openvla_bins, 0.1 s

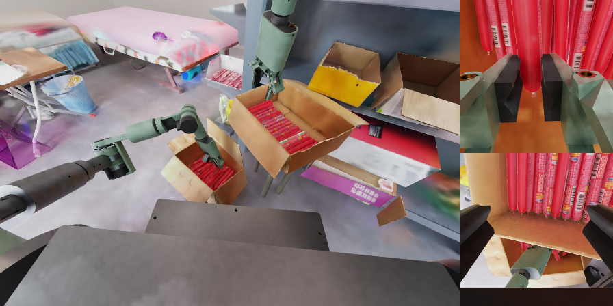R 107 -211 522, -1 41 91, 50 79 -35, 67. L -57 63 797, 28 64 72, -75 -32 58, 14. Base. Head 5 52. Camera 876, 0 -62 -79

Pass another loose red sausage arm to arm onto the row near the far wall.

114 135 121 134 118 128 204 126 113 111 122 132 129 0 128 128 128 128 128
